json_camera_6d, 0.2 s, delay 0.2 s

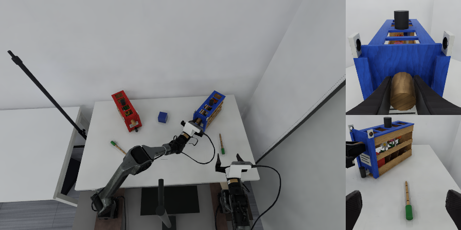R 274 209 916, 3 -67 74, 100 0 -4, 89. L 150 38 1087, 61 -61 51, 79 50 -35, 22. Camera 1032, -2 -56 -83
{"right": {"position": [0.274, 0.209, 0.916], "rotation": [-0.032, -0.742, -0.670, 0.999, -0.004, -0.044], "gripper": 0.089}, "left": {"position": [0.150, 0.038, 1.087], "rotation": [0.037, -0.616, -0.787, 0.792, 0.498, -0.353], "gripper": 0.022}}

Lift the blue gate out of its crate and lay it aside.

{"right": {"position": [0.274, 0.209, 0.916], "rotation": [-0.033, -0.742, -0.670, 0.999, -0.004, -0.045], "gripper": 0.089}, "left": {"position": [0.147, -0.004, 1.022], "rotation": [0.027, -0.611, -0.791, 0.791, 0.497, -0.356], "gripper": 0.017}}
